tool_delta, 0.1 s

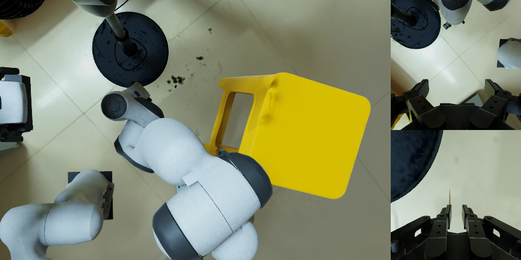R -133 1006 10, 2 100 1, 69 -1 -73, 18. L -306 582 6, 0 100 -2, 1 -2 -100, 85. Camera 1033, 12 99 -8, 99 -12 0

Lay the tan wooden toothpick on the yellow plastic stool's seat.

R498488509500498501499 L500500500
